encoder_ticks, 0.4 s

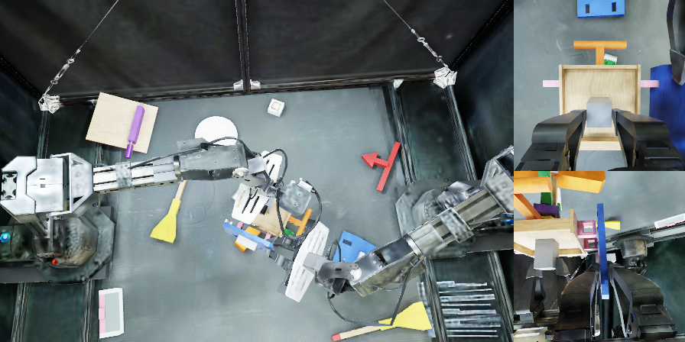R joints 26 -2 22 -51 52 -95, -65 -26 204, 35 63 -69, -87 50 1, 8. L joints 7 19 -16 -8 73 36, 35 -27 186, -13 -23 -96, -87 49 0, 28. Camera -160 -4 981, 32 -1 -95, -7 -100 -1
2344,2027,2299,1463,2636,963,8,2132,2269,1866,1953,2876,2460,28

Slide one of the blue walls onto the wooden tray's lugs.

2331,2008,2319,1464,2626,952,0,2132,2269,1866,1954,2876,2460,0
